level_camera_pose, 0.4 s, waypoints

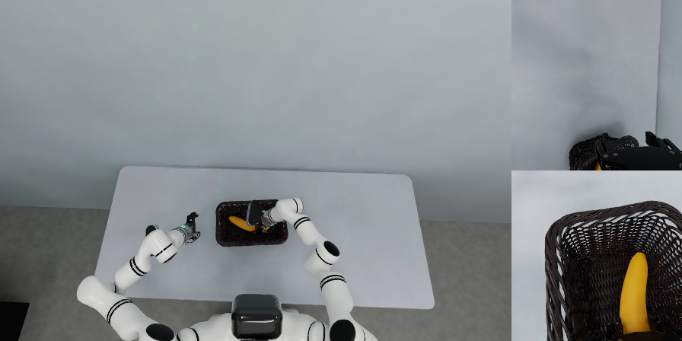R -11 1335 354, -40 92 2, 15 5 99, 40. L -235 1176 322, 9 89 45, 0 -45 89, 61. Camera 1371, 0 91 42, 100 0 0
R497834338460592502515505599040 L441794331509589545500455589061

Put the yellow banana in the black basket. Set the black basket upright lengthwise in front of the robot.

R497834338460592502515505599000 L442795330510589544500456590062
